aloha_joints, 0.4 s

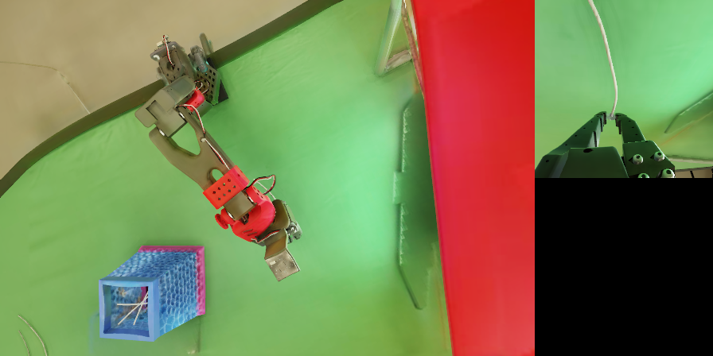R joints -14 28 -11 49 83, 294 84 75, 45 12 -88, -11 99 8, 7. Camera 252 202 687, -9 -21 -97, 39 89 -23
[-0.252, 0.481, -0.185, 0.851, 1.456, 0.06]

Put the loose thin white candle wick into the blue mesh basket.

[-0.089, -0.082, 0.085, 0.746, 1.476, 0.00]
